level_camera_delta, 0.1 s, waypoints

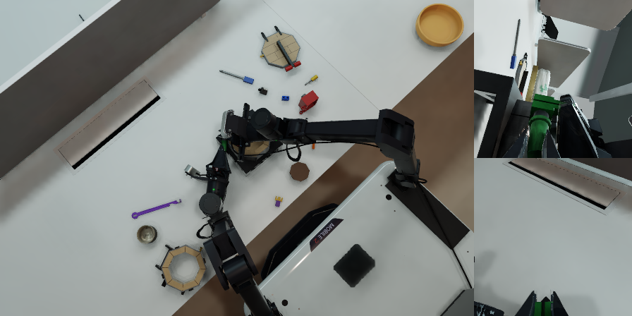R -66 1081 315, -87 49 10, 11 -1 99, 14. L -69 1107 268, 11 2 99, -19 -98 4, 14. Camera 1200, -2 98 22, 100 2 0

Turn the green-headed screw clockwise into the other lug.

R499501498499499501486 L507495503503499499486
